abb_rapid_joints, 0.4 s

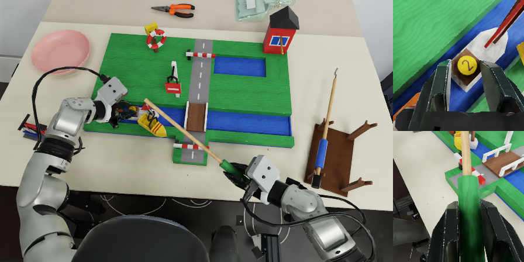R joints 2 -71 4 -33 56 18 29, 242 -98 110, 45 81 -37, 87 -49 -1, 18. L joints -60 52 -36 36 -31 33 -48, 410 182 50, 50 -49 -71, -70 -71 0, 28. Camera 79 -37 660, 42 4 -91, 9 -100 0
T_ROB_R: MoveAbsJ [1.9,-71.1,3.9,-32.6,55.6,18.4,29.0], vmax, fine, tool0;
T_ROB_R: g_MoveTo 17.6;
T_ROB_L: MoveAbsJ [-60.0,51.7,-35.7,35.8,-31.0,33.4,-47.6], vmax, fine, tool0;
T_ROB_L: g_MoveTo 27.6;

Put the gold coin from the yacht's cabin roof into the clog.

T_ROB_R: g_MoveTo 0.0;
T_ROB_L: MoveAbsJ [-59.9,51.5,-35.7,36.1,-31.2,33.0,-47.4], vmax, fine, tool0;
T_ROB_L: g_MoveTo 0.0;
